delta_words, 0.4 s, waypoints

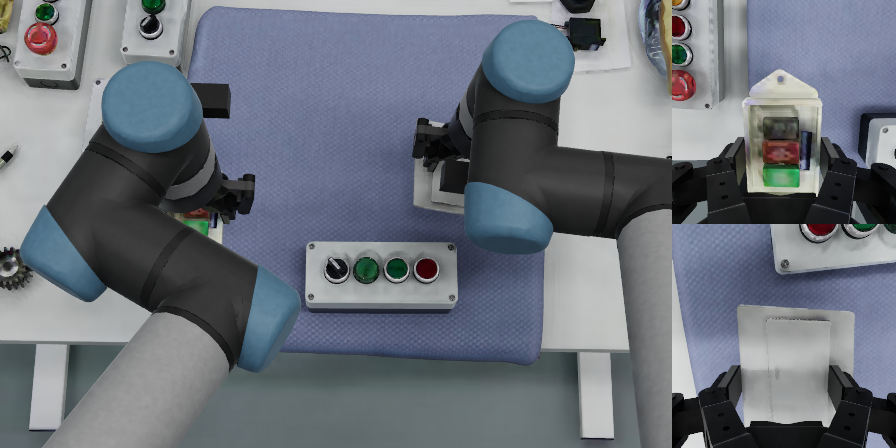R 144 1125 396, -8 100 2, -99 -8 12, 63. L -147 1075 327, 0 100 0, 100 0 -3, 52. Camera 1274, 0 96 28, 100 0 0

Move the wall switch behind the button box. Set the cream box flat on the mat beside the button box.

R left 21 down 64 near 5 tipnear 1 ccw 6 close 40 L right 19 down 64 near 10 ccw 1 close 40
